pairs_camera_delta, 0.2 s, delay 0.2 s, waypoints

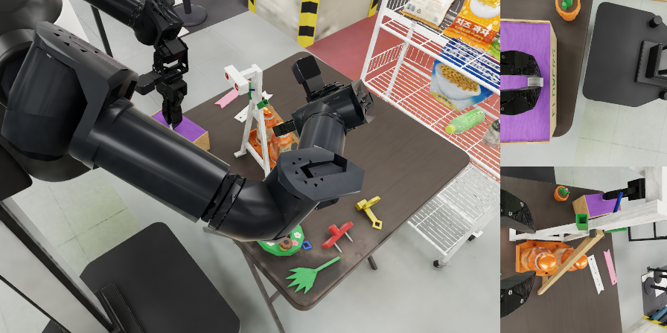R 96 -107 1018, -33 4 94, 86 -41 32, 56. L -248 -135 1244, -11 72 69, -75 -51 41, 14. Camera 820, 0 -63 -78

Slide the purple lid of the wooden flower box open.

R: position x=+0 y=+0 z=+0 rotation rx=-0.2 ry=+0.1 rz=+0.4 | L: position x=+13 y=-10 z=+8 rotation rx=-0.2 ry=-0.4 rz=+0.0 grip=-14
